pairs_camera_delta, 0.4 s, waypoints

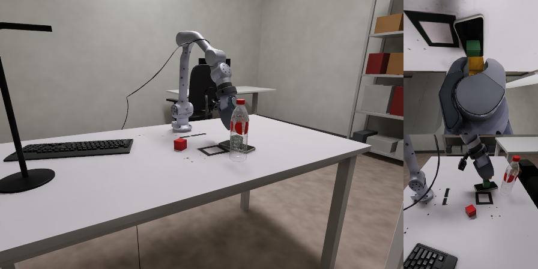R 148 -40 956, 26 96 -13, 84 -15 52, 46. Camera 334, 0 -96 -28

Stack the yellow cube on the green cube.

position x=-7 y=+0 z=+4 rotation rx=-0.2 ry=+0.2 rz=+0.0 grip=-46
